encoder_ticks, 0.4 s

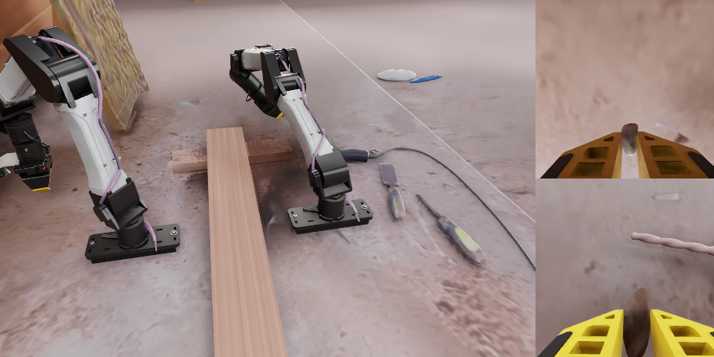R joints 14 151 138 -78 40 93, 508 -215 54, 13 -63 -76, -98 -20 0, 17. L joints 48 98 64 -55 -2 -51, 195 455 65, -2 3 -100, 99 15 -1, 9. Camera -666 57 632, 80 -16 -58, -20 -98 0
2203,3771,3613,1161,2503,3107,17,2599,3166,2780,1419,2026,1472,9

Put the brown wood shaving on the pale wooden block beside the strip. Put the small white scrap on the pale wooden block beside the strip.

2206,3763,3621,1152,2524,3111,13,2597,3163,2789,1409,2025,1471,5
